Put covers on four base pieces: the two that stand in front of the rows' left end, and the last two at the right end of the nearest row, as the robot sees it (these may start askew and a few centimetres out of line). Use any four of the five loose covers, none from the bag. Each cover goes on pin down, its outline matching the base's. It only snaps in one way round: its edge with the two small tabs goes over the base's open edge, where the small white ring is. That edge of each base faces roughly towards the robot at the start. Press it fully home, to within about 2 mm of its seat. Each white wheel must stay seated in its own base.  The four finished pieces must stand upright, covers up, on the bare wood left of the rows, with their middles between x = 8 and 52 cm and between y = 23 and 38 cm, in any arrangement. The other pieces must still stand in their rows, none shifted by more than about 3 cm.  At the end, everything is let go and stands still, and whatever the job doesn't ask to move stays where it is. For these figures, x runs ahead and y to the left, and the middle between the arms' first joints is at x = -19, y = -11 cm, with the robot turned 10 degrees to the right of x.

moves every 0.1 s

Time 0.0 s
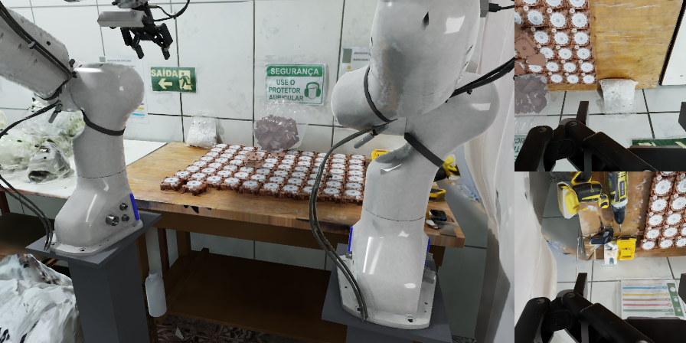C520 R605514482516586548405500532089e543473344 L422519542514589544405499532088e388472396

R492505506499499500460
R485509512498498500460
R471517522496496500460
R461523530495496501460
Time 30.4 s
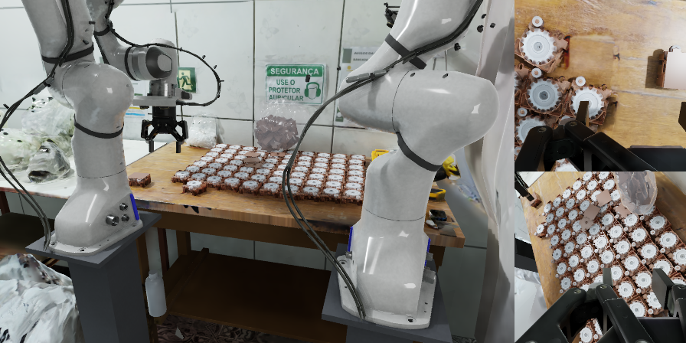C520 R590533551430571510558548566045e590459437 L429591528498598479401501514089e401446461

L578499531506486503500
L577502533506486503500
L577503534507485503500
L578503535507485503500
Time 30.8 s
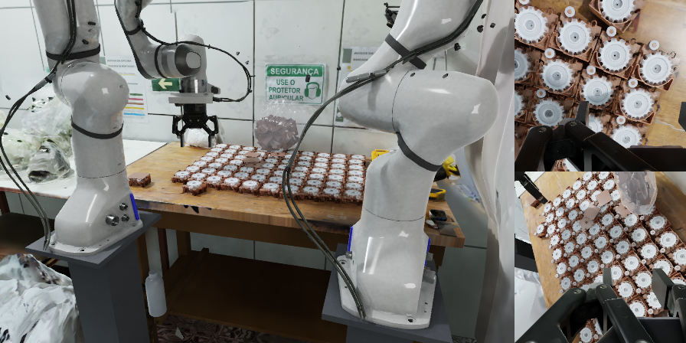C520 R590533551430571510558548566045e590459437 L453590537500599486400501503089e411447467

L578504535507485503500
L579504536507485502500
L580504537507485502500
L576508535507484502500
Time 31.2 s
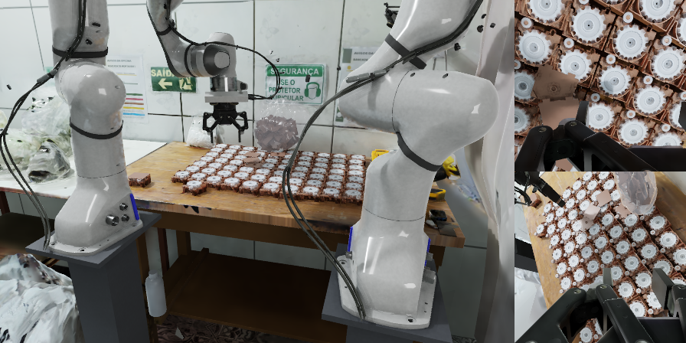C520 R590533551430571510558548566045e590459437 L477588546501600495400501492089e423450473

L573511534507484502500
L556526527505487502500
L540539522503491502500
L522547515501494501500
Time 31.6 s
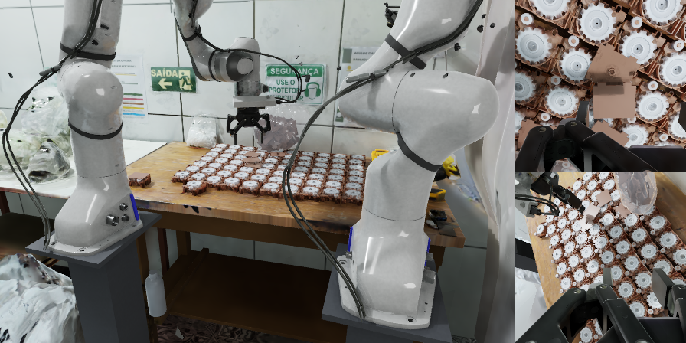C520 R590533551430571510558548566045e590459437 L493591552501600500401501484089e434454478

L510548511500495501500
L503539508500495501500
L501529507500496500500
L501517506500497500500
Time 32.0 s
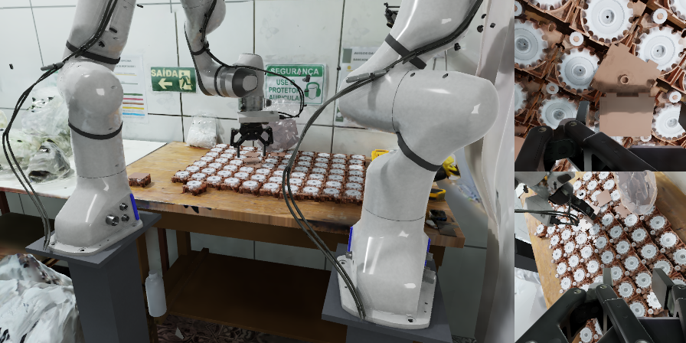C520 R590533551430571510558548566045e590459437 L495604553499600500402500482089e443460483

L501509505
L501504504
L500503504
L500503503
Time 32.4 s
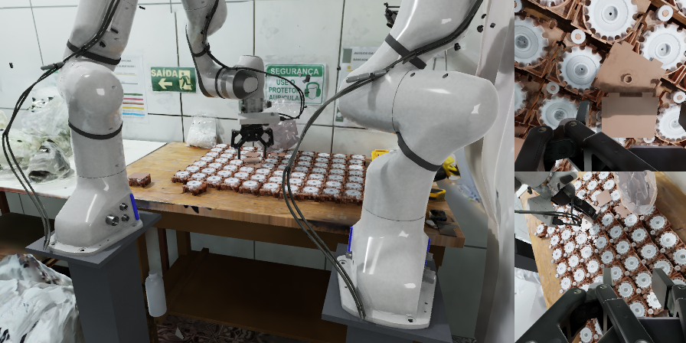C520 R590533551430571510558548566045e590459437 L495605554500600501402500481089e444461484

L499503502
L500503501
L500502501
hold
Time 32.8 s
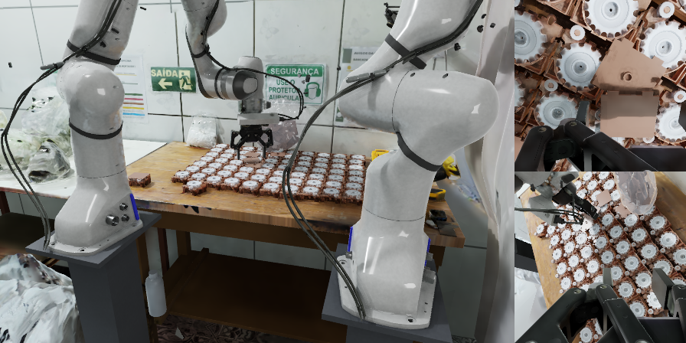C520 R590533551430571510558548566045e590459437 L495606554500600500402500480089e444462485

hold
hold
hold
hold
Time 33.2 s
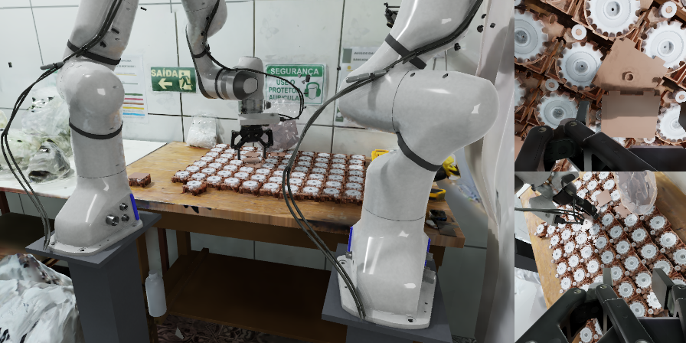C520 R590533551430571510558548566045e590459437 L495606555500600500402500480089e444462485

hold
L501502499499500501500
L502505499498501501500
L502505498
L501505498
L500503499
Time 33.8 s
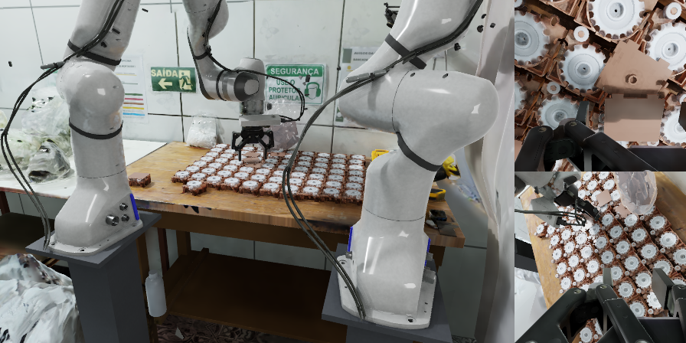C520 R590533551430571510558548566045e590459437 L496607554500600500402500480089e445463486

hold
hold
hold
L499499498498501501460
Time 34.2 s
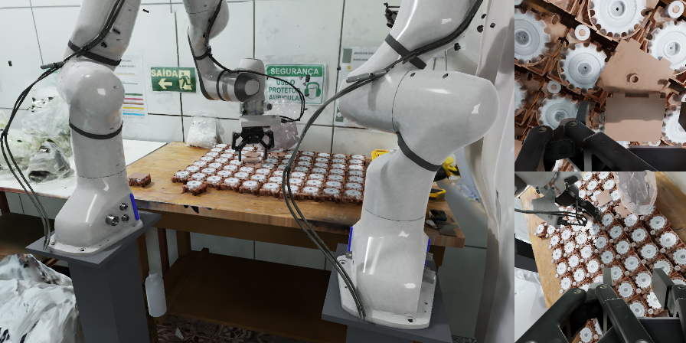C520 R590533551430571510558548566045e590459437 L496607555500600500402499480087e445463486

L499499498498501501460
L499499498498501501460
L499500499499501500460
L499500500499501500460
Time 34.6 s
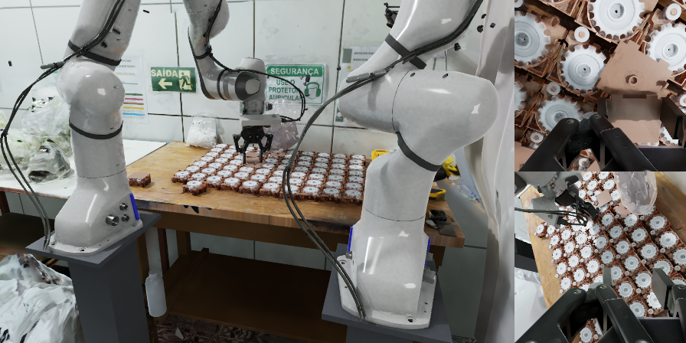C520 R590533551430571510558548566045e590459437 L496607554499600498402499480056e445463486

L499501500500501500460
L499501500500501500460
L499501499500501500460
L499501499
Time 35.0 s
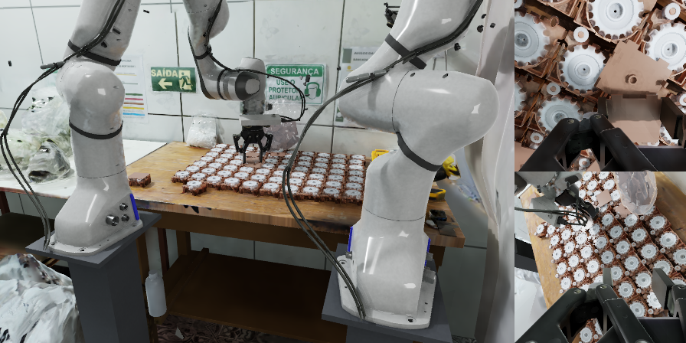C520 R590533551430571510558548566045e590459437 L496607554499600498402499480056e445463486

L500501499
L500501499
L500501499
L500493499
L500485500
L501470498
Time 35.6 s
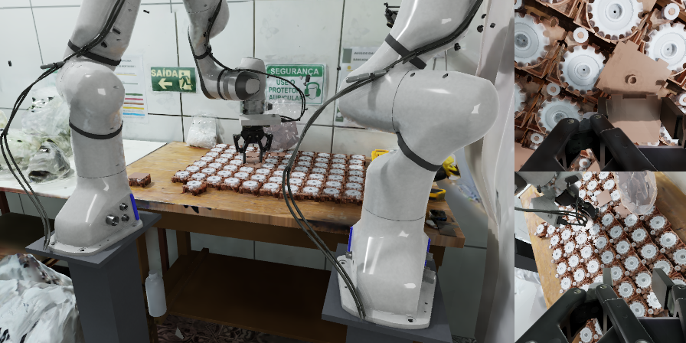C520 R590533551430571510558548566045e590459437 L496607554499600498402498481056e444462486

L502455497
L518451484501503500490
L532454472502507500490
L548467457502510501490
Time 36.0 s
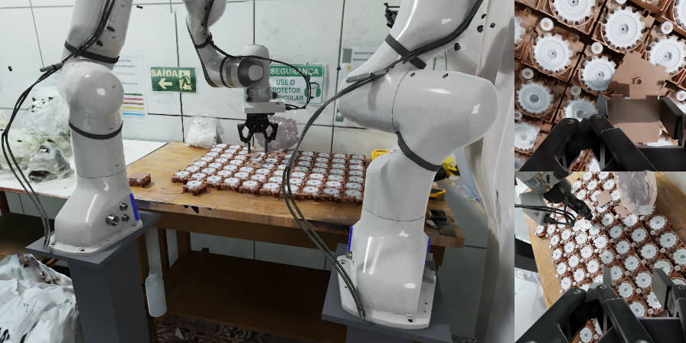C520 R590533551430571510558548566045e590459437 L503596550501600496401500486056e441459482

L558481448502511501490
L562490446503511502490
L562495448503511502490
L561497452503510502490
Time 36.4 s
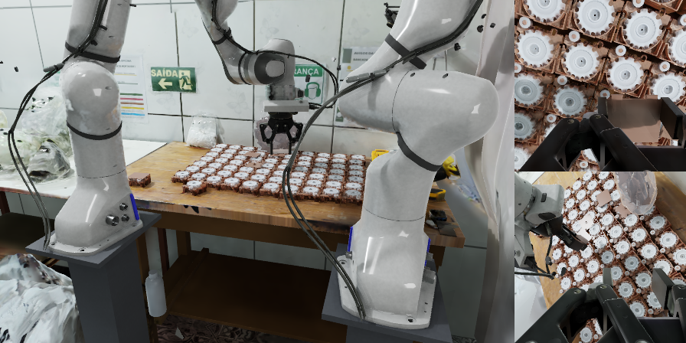C520 R590533551430571510558548566045e590459437 L522593532501600496400501500056e445459476

L562498455503510502490
L563499457504510502490
L565499457504510502490
L566500456504510502490
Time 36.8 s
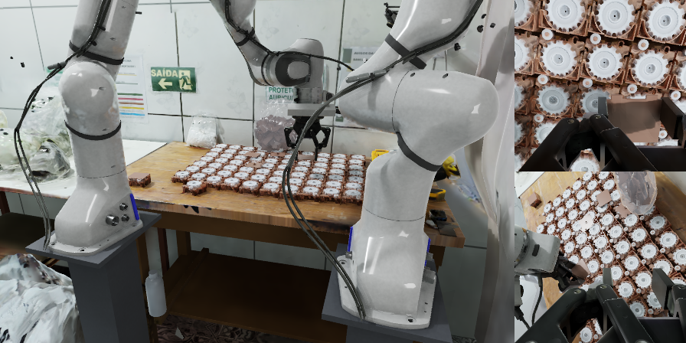C520 R590533551430571510558548566045e590459437 L541592515501600496401502514056e452462473

L567500456504511502490
L565500459504510502490
L564500462505510501490
L556502469505508501490
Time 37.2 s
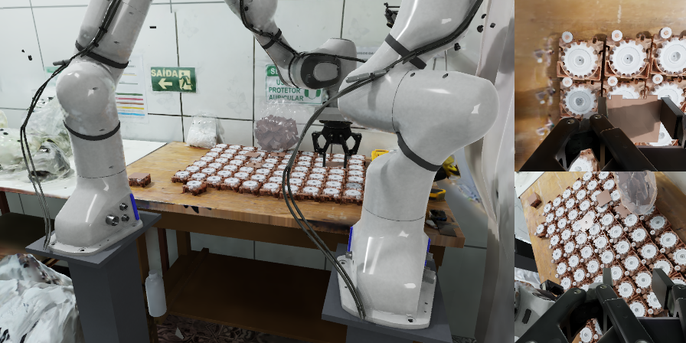C520 R590533551430571510558548566045e590459437 L559592499501600496404502527056e460468471

L550504475505507501490
L535509487504503501490
L523514496504500501490
L513511504504498501490
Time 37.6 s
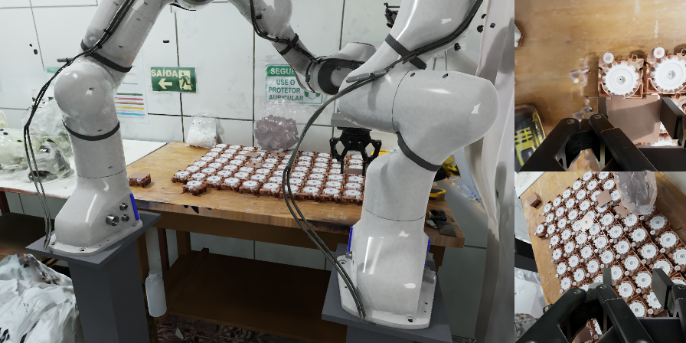C520 R590533551430571510558548566045e590459437 L569595492501600496406502533056e466473469

L507506507505498501490
L505500507505498501490
L504497507505498501490
L503496506505497501490
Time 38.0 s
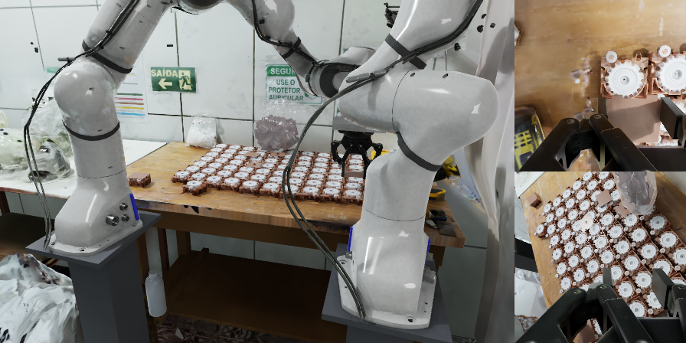C520 R590532551430571510558548566045e590459437 L570597492500600496406502533056e468475470

L503496506505497501490
L502497504504498501490
L501499502
hold
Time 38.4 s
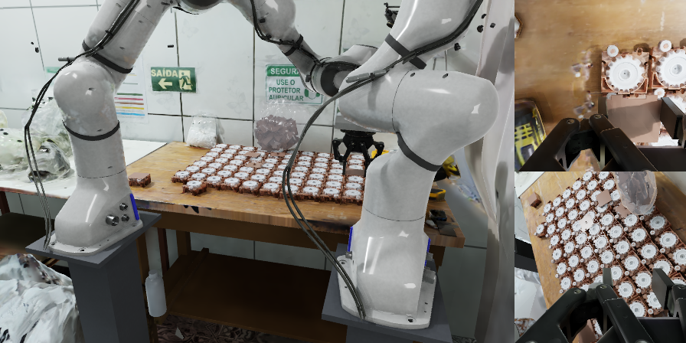C520 R590532551430571510558548566045e590459437 L571596493500600500405500532056e468475469

hold
hold
hold
hold
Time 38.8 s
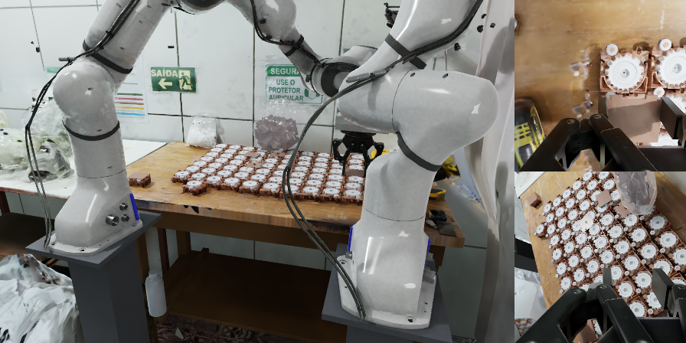C520 R590532551430571510558548566045e590459437 L571597494499600500405499531056e468475469

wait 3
L500502497
L499505494
L499508489
L498510484499501500490
L498512482
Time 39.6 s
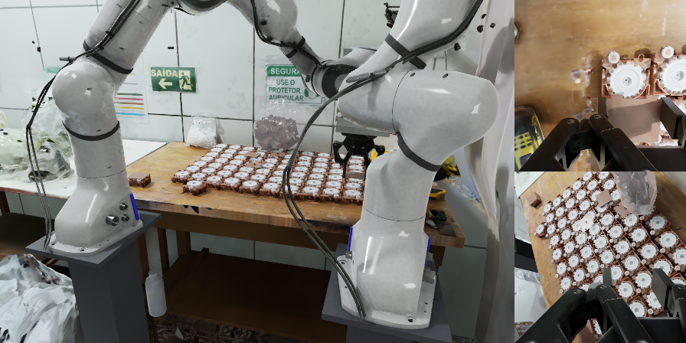C520 R590532551430571510558548566045e590459437 L571598492499600500405499532056e469476468

L497513481
L497514484
L497514486
L498515491
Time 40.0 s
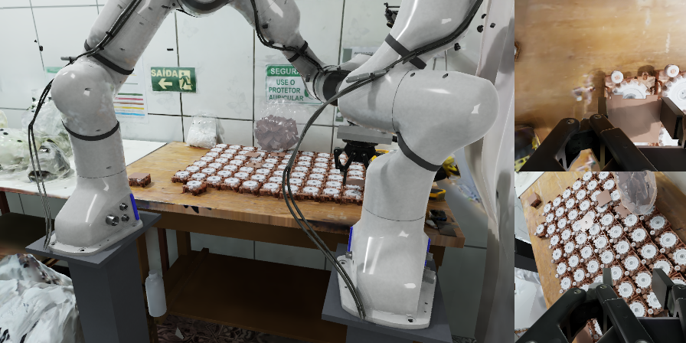C520 R590532551430571510558548566045e590459437 L570602487497600500406497533056e470477467

L499516494500500497490
L500514496500500497490
L500512497500500497490
L500510497500500497490
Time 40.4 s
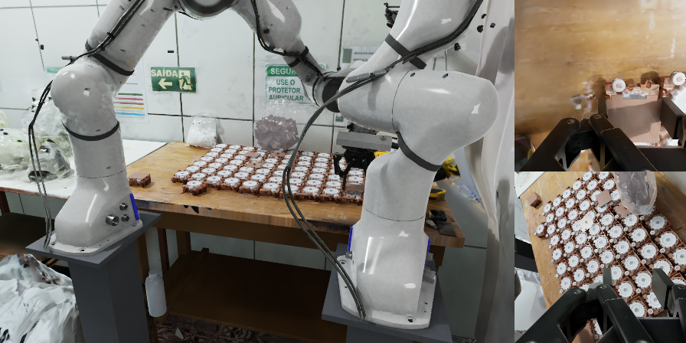C520 R590532551430571510558548566045e590459437 L570605486497600500406497533056e471479467

L500508498500500497490
L500507498500500497490
L500507498500500497490
L500507498500500497490
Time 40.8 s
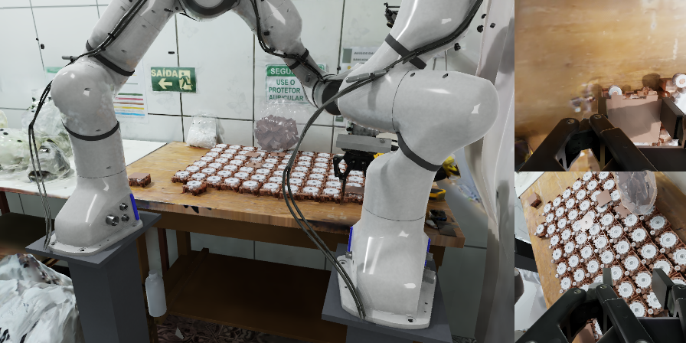C520 R590533551430571510558548566045e590459437 L570607486497600500406497533056e472479467

L499507498500500497490
L498507497500500497490
L497509497500500497490
L497508497500500497490
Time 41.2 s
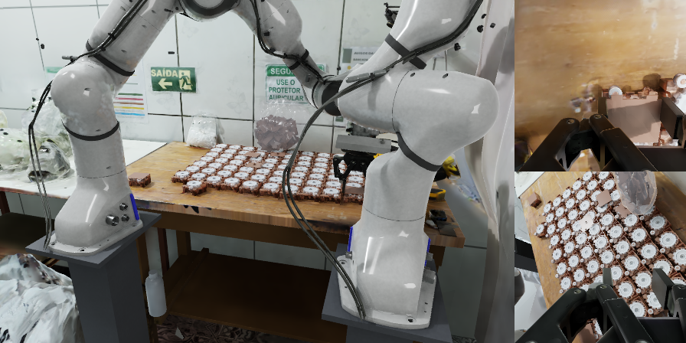C520 R590533551430571510558548566045e590459437 L570607486497600500406497533056e472479467

L497508497500500497490
L497507497
L498506497
L499504498
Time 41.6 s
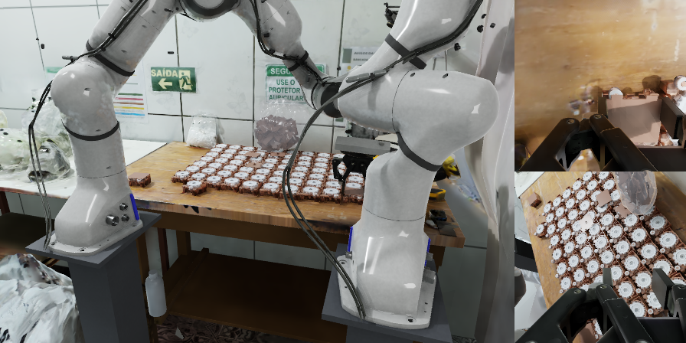C520 R590532551430571510558548566045e590459437 L569608486497600500406497533056e472480467

L499504498
L498503497
L497503497
L497503497
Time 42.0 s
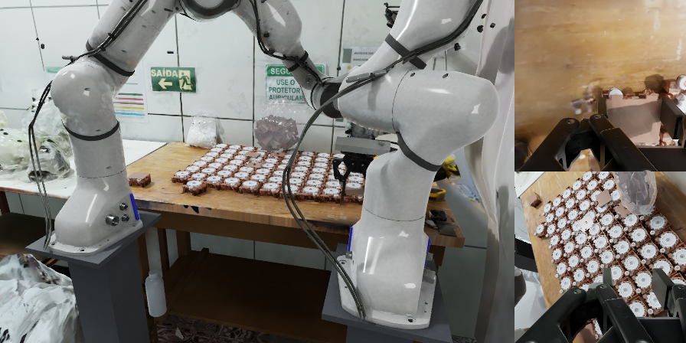C520 R590533551430571510558548566045e590459437 L570608486498600500406498533056e472479467

L497503497
L497503497
L497503497
L497503497
L497509499
L497514500
L496519500
L494525499
L494525499
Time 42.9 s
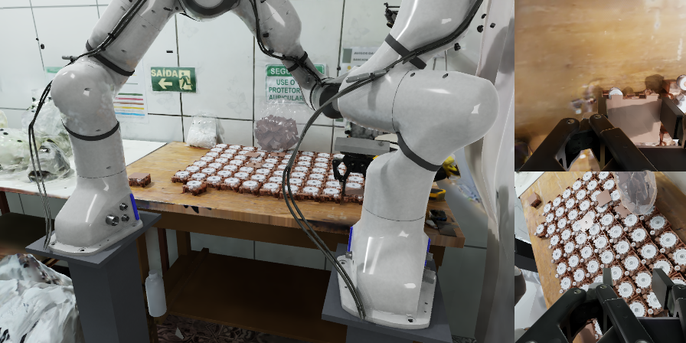C520 R590533551430571510558548566045e590459437 L570608486499600500406499533056e472479467

L494525499
L496516500
L498508500
L499497500
L500485500
L500472500
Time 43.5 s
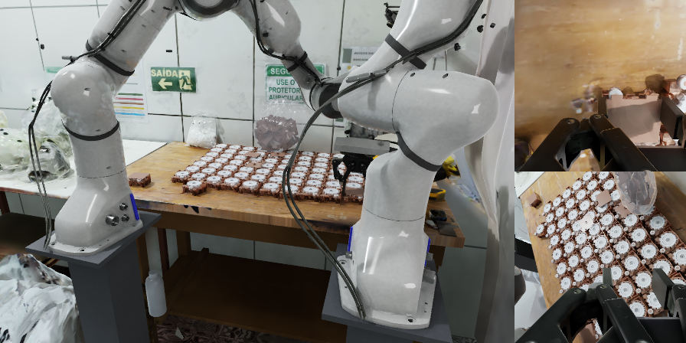C520 R590533551430571510558548566045e590459437 L570608486499600501406499533056e472479467

L499459501
L491446505
L482438509
L459450522
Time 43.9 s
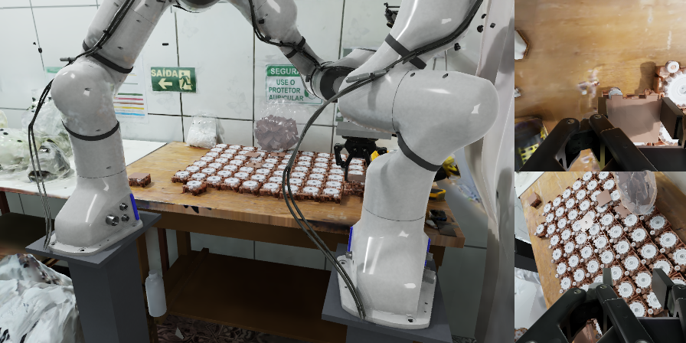C520 R590533551430571510558548566045e590459437 L570596488501600501405501533056e467473467

L437466533498499502490
L419482542
L411490546
R493504500502495499475 L411492546498501499490
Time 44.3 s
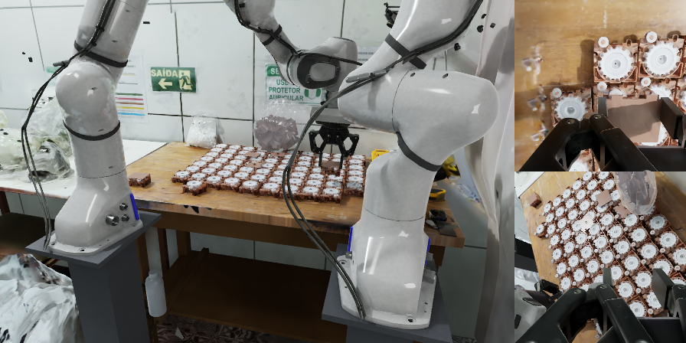C520 R590533551430571510558548566043e590459437 L551592501498600501405497530056e456464469

R486508500504489498475 L413491543
R473514501508480497479 L415490540498501497490
R464519501511473496489 L416489539498501497490
R453525501514464495500 L418489538498500497490
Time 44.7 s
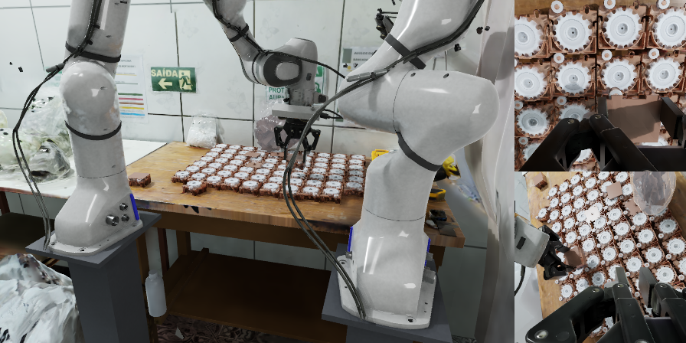C520 R584536551431572504549542576020e590460439 L530592515497600501404497529056e445458472

R447530501517458494500 L420489538498500497490
R442533502519453494500 L421489539498500496490
R439534502520451493500 L423490539498501496490
R439535504521450493500 L424490539499501496490
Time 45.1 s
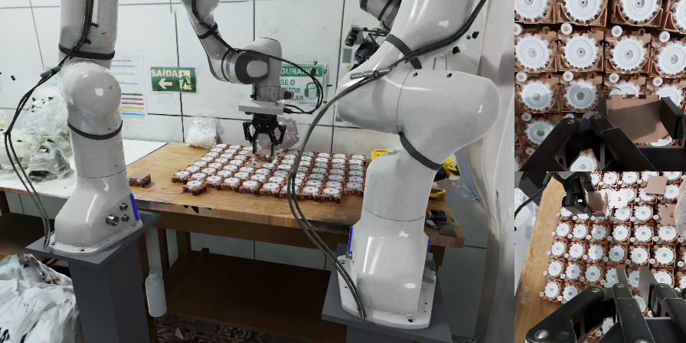C520 R564546550440579484506524597020e586463446 L502592531496600500404496527056e434453473

R439536505521450493500 L425491539499501496490
R440536505522449494500 L426491539499501496490
R440536505522449494500 L427491540499501496490
R441537505521449494500 L427491541499501496490
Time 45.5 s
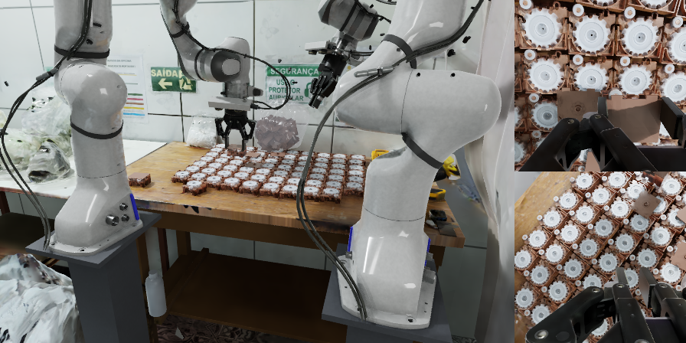C520 R546555551456586475463508593020e581466452 L482592544496600500403496526056e427451474

R441537505521449493500 L428492542499501496490
R440537504521448493500 L429492543500501496490
R440537503521448493500 L430493543500500496490
R440538502520448493500 L431493543500500496490
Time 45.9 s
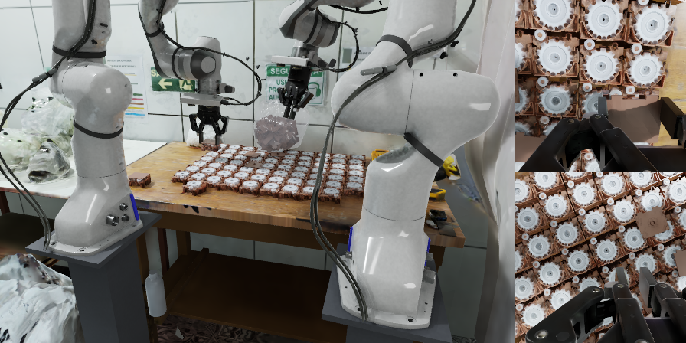C520 R524567553479595477418495557020e572469458 L455591559496600499403497524056e420450477

R441538501520448493500 L432494545500501496490
R443538501520448493500 L433494548500501496490
R445537500519447493500 L433496552500501497490
R455535499517454494500 L433498552
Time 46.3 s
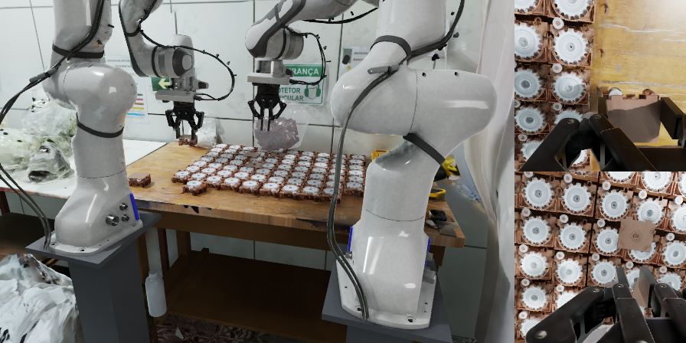C520 R505578554495599490400496509020e563472461 L432589572498600501403498522056e417451481

R463534497514460494500 L434500552
R478539494509473496500 L443509546498501498490
R490544492505484498500 L451517541497501498490
R500541493502491499500 L471529528497502498490
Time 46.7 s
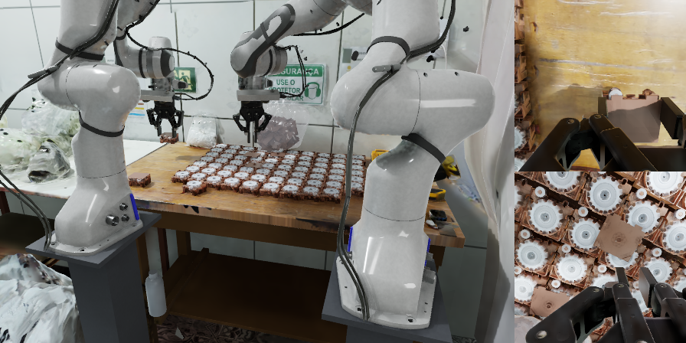C520 R496587553500600499401500484020e559474463 L414591583498600502402498521056e416454488

R505535494502494500500 L487538518497502498490
R506522496501496500500 L500537512498502498490
R505511496502496499500 L506532511500502497490
R504504497502496499500 L506523510500502497490
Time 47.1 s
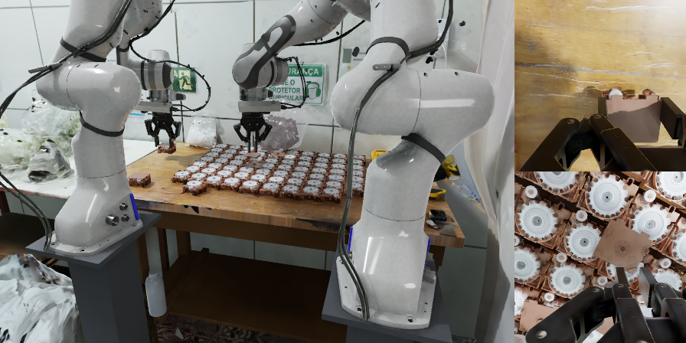C520 R496595552499600499402499483020e559477465 L411603585497600499402497521056e419460498

R504501497502496499500 L504516510501502497490
R504501496501497499500 L502510510501502497490
R505501496501497499500 L502507509501502497490
R505501496501497499500 L502506508501502497490
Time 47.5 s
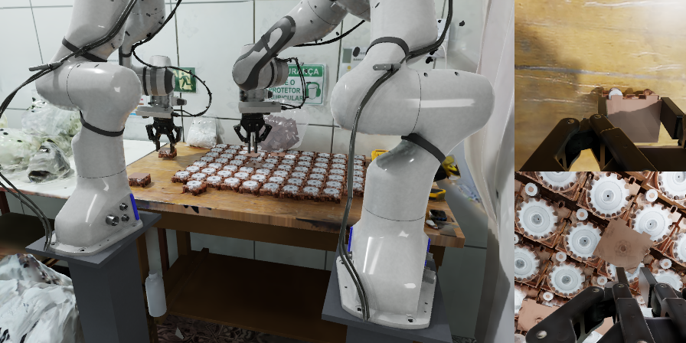C520 R496596552500600499402499481020e559477465 L411607586497600498402497521056e420463501

R504499496 L502506508501502496490
R503497497 L503506508501502496490
R502496497 L503506508501502497490
R501497498 L503504508501502497490
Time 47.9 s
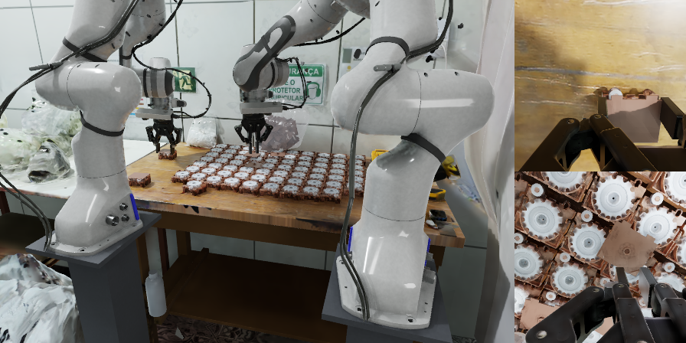C520 R497596551501600500402501479020e558476464 L411608586497600498402498522056e420463502

L503503507501502497490
L503503507501502497490
R498501500 L503503507501501497490
R498502500 L503503506501501497490
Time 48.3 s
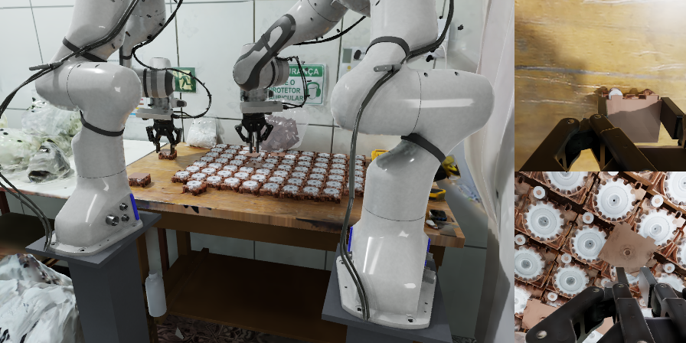C520 R498595551501600500402501479020e558475464 L411608586497600499402498522056e420463502

R498501501 L503503506501501497490
R498501501 L502503505
R499501501 L501503504
R499501501 L501503502
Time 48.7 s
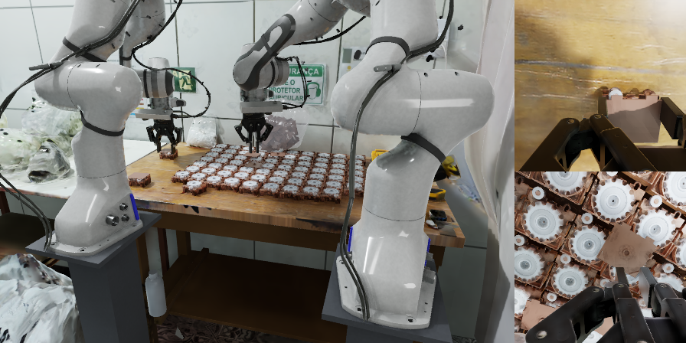C520 R497595551501600500402501479020e558475464 L411609588500600500403500522056e420464503

R499501501 L500503501
R499501501 L500503499
R499501501 L500503499
R499501501 L500503499
R499501501 L500502499
R499501501 L500502499
R499501501 L500502498
R499501501 L500502498
L500502498
L500502498
L500502498
L500502498
L500502498
L500502498
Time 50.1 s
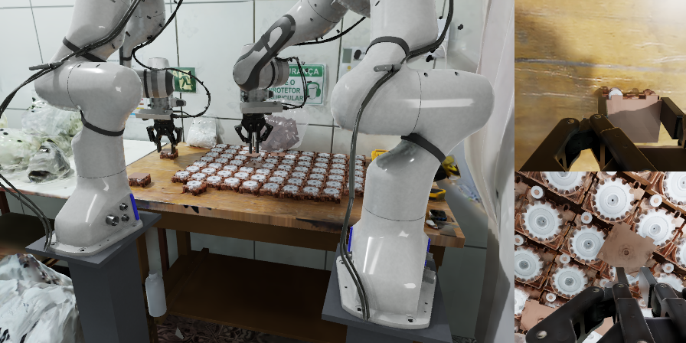C520 R497595551500600500402500479020e558475464 L411609588500600500403500523056e420464503

L500502498
L500502498
L500502498
R500503498 L500502498500500500532
R501506497 L500502498500500500532
R502510495 L500502498500500500532
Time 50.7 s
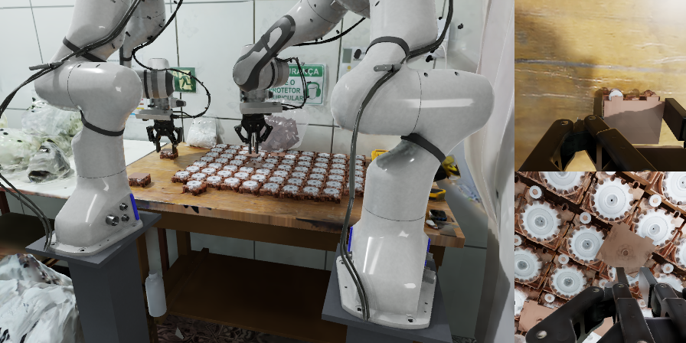C520 R497596551500600500402500479020e558476465 L411609588500600500403500523069e420464503

R502513493 L500501499500500500525
R503517492 L500498500500500500515
R504519490 L500496500500500500506
R505520491 L500495500
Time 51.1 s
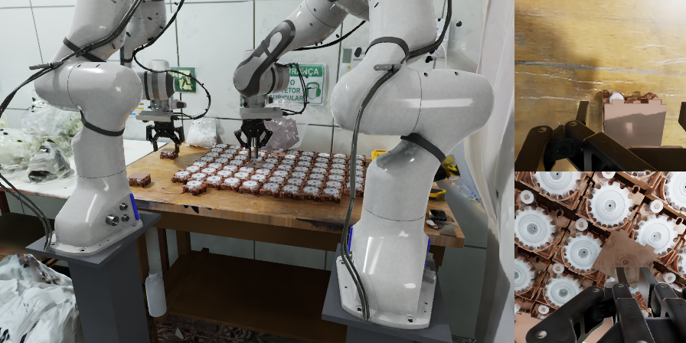C520 R497601549499600499402499479020e558477466 L411610588500600499403500523089e420465504

R505519493 L500496500
R505517495 L500496499
R504515497 L499497498
R504512497 L499497498
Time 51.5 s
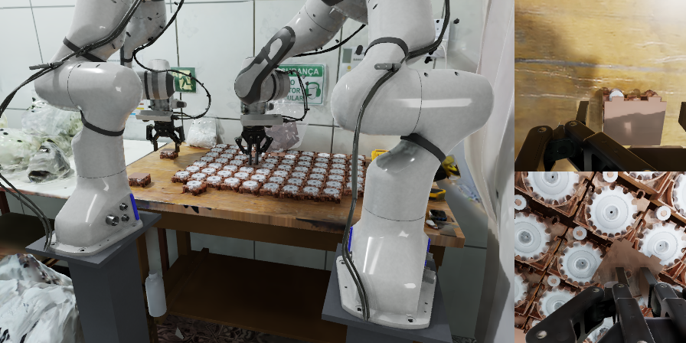C520 R497605548499600498402498479020e558479467 L411610588500600500403500523089e420465504

R504509498 L499497497
R504509498 L499490497
R504509498 L499483497
R504509498502502498480 L500471495
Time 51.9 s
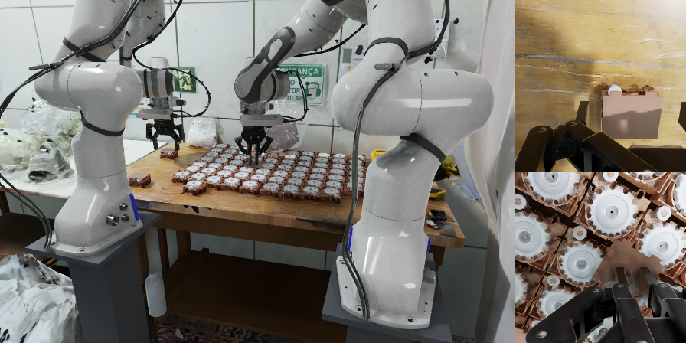C520 R497605548499600498402499478018e558479467 L411607589500600501403500523089e419463502

R504509498502502498480 L501461494
R503509497501502499484 L509455487494497500500
R502509496501502499492 L518454481491492500500
R502497496501502499492 L526461476479482498500
